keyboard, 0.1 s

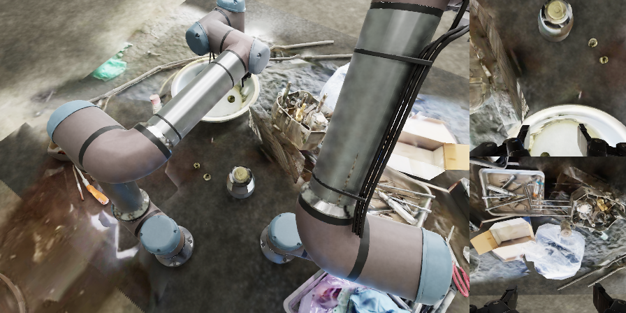R 413 328 467, 26 88 40, -82 -2 57, 87. L -19 698 690, 0 100 0, -99 0 -16, 57. Camera 1037, -2 87 48, 100 2 0

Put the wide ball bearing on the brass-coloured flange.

L> d3 f33 w33 q6 x1
